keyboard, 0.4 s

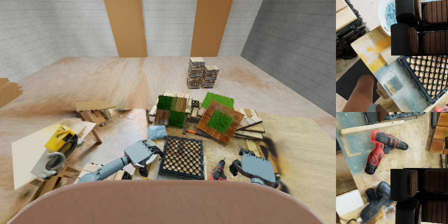R 370 602 231, -1 100 -5, -81 -4 -59, 107, tips -76 -55 119, -107 -175 113, -84 -190 108, -14 -81 61, 5 -92 52. L -98 634 254, -3 97 -26, 41 25 88, 117, tips -78 56 118, -105 186 106, -80 199 102, -12 82 61, 8 92 53. Base. Camera 904, 0 68 73, 100 -1 0

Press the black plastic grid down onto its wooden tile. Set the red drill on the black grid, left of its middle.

R> f28 z3 L> f28 z3
